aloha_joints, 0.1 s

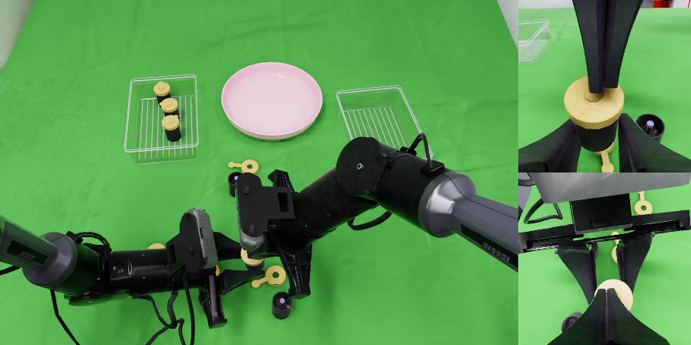R joints 34 102 -67 40 47 -93, 265 -4 140, -5 56 -83, 98 18 7, 0. L joints -26 115 -33 49 -60 -7, 274 -1 89, 30 -89 -35, -95 -29 -9, 27. Camera 9 -25 688, 57 4 -82, 6 -100 0
[-0.454, 2.004, -0.583, 0.855, -1.042, -0.118, 0.27, 0.598, 1.780, -1.164, 0.698, 0.827, -1.625, 0.00]

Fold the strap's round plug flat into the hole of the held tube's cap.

[-0.455, 1.995, -0.587, 0.864, -1.027, -0.141, 0.13, 0.599, 1.789, -1.161, 0.710, 0.802, -1.658, 0.00]
